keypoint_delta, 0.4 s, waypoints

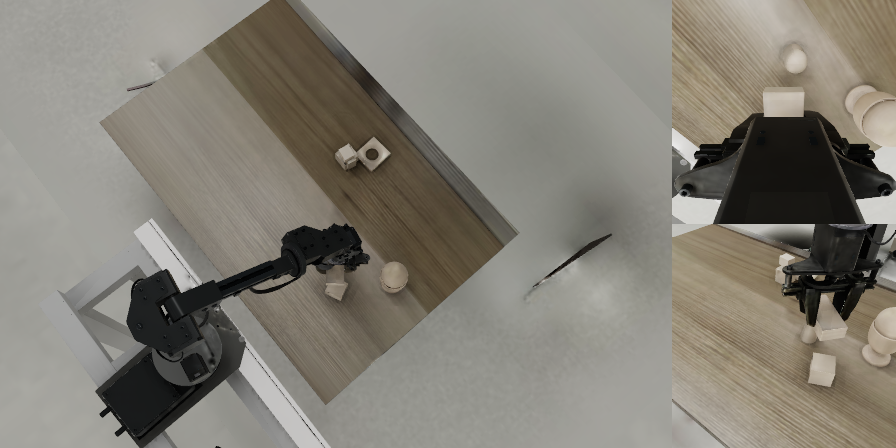R -2 1305 259, -1 100 0, 100 1 -2, 29. Camera 1396, 0 97 24, 100 0 0

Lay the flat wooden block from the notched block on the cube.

R501534478511500503490499498
